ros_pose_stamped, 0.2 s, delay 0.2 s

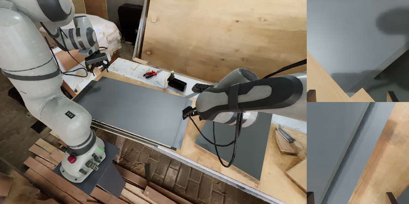R 327 -2 145, 6 33 -94, 51 -82 -25, 88. L 426 660 131, -5 -6 -100, -81 59 0, 88. Camera -123 -5 744, 59 28 -76, 43 -90 0
right_pose: {position: {x: 0.3272, y: -0.0020, z: 0.1445}, orientation: {x: -0.952, y: -0.257, z: -0.074, w: 0.151}}
right_gripper: {position: 0.0880}
left_pose: {position: {x: 0.4257, y: 0.6598, z: 0.1311}, orientation: {x: 0.452, y: -0.891, z: 0.016, w: 0.037}}
left_gripper: {position: 0.0882}

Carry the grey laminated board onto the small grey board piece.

right_pose: {position: {x: 0.2206, y: 0.0363, z: 0.1347}, orientation: {x: -0.914, y: -0.399, z: -0.049, w: 0.054}}
right_gripper: {position: 0.0878}
left_pose: {position: {x: 0.4257, y: 0.6579, z: 0.1301}, orientation: {x: 0.451, y: -0.891, z: 0.017, w: 0.038}}
